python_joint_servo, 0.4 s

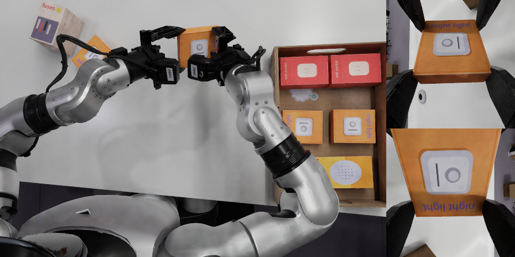R joints -26 -63 28 -18 -3 25 46, 344 -156 121, 61 37 -70, 77 -9 63, 63. L joints -62 22 -61 -3 -4 41 -31, 338 -96 134, 45 -65 -62, -76 9 -64, 63. Camera 147 -198 740, 7 13 -99, 1 -99 -13
right.servo_j([-0.453, -1.094, 0.484, -0.318, -0.058, 0.442, 0.803])
right.gripper.move(0.063)
left.servo_j([-1.079, 0.379, -1.058, -0.055, -0.078, 0.722, -0.533])
left.gripper.move(0.063)

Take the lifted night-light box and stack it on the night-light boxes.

right.servo_j([-0.404, -1.128, 0.447, -0.253, -0.038, 0.335, 0.797])
right.gripper.move(0.078)
left.servo_j([-1.041, 0.453, -1.021, -0.129, -0.099, 0.728, -0.544])
left.gripper.move(0.050)
